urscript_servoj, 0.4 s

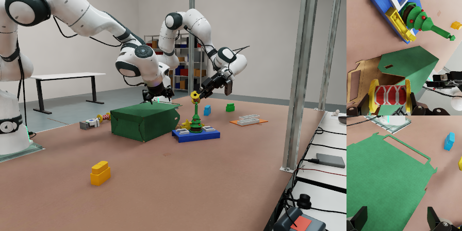R joints -6 37 59 -118 28 154 -110, 357 48 169, -30 66 -69, 82 54 17, 89. L joints -21 21 17 -116 -55 95 17, 450 269 181, -43 -73 -54, 30 -68 68, 60. Camera 1120 -907 397, -57 79 -24, 81 58 0
servoj([-0.1028, 0.6506, 1.0240, -2.0538, 0.4903, 2.6850, -1.9188]) # right
rq_move(2) # right
servoj([-0.3725, 0.3752, 0.2902, -2.0311, -0.9666, 1.6546, 0.2930]) # left
rq_move(84) # left

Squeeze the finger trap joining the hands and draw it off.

servoj([-0.0610, 0.4909, 1.0356, -2.1537, 0.4306, 2.6553, -1.8803]) # right
rq_move(0) # right
servoj([-0.4339, 0.3088, 0.3251, -2.1031, -0.8578, 1.7916, 0.1253]) # left
rq_move(198) # left
